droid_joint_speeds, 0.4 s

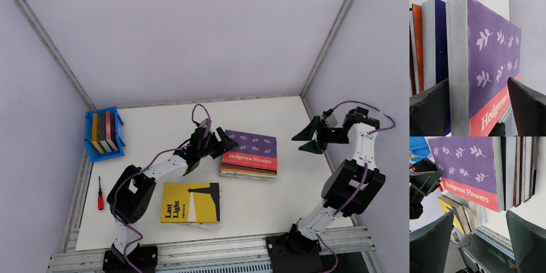R joints -34 103 91 -73 -52 -2, 334 -369 210, 48 63 -61, -25 -57 -78, 63. L joints -42 114 74 16 11 -59, 379 -112 142, 54 -74 -41, -14 -55 82, 62. Camera -101 14 976, 54 -2 -84, -7 -100 -2

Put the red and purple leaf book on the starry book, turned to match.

[0.00, 0.00, 0.00, 0.00, 0.00, 0.00, 0.29, 0.13, -0.10, -0.12, 0.01, 0.11, 0.07, 0.29]
